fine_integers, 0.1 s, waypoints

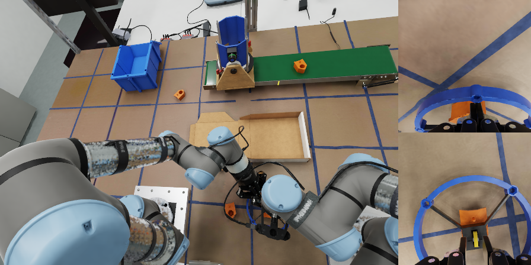R 67 -71 72, 0 0 -100, 16 99 0, 22. L 105 -35 43, -43 -39 -81, 68 -73 -1, 3. Camera -2 2 859, 40 24 -89, 9 -97 -22
6707,-7120,7167,2449,31286,19,2186,10495,-3483,4257,26064,10303,-8386,310

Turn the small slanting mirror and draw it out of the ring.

6859,-6964,7402,2548,31327,53,2195,10473,-3490,4234,26065,10301,-8348,23
